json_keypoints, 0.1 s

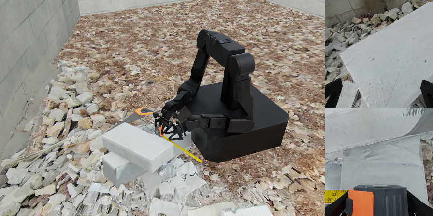R 436 56 202, 56 31 -77, 32 -94 -14, 60. L 441 238 309, 94 2 -35, -10 -95 -31, 99. Camera 891 1434 1375, -27 -78 -56, -95 33 0
{"right": {"points": [368.7, 19.0, 294.5, 423.6, 93.2, 208.0, 449.2, 18.4, 197.0]}, "left": {"points": [329.2, 235.7, 351.8, 435.6, 181.5, 291.0, 447.3, 294.3, 327.9]}}

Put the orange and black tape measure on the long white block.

{"right": {"points": [367.5, 11.2, 282.6, 428.5, 64.0, 191.7, 440.6, 27.4, 186.8]}, "left": {"points": [329.2, 235.6, 351.8, 435.6, 181.3, 291.0, 447.3, 294.2, 327.9]}}
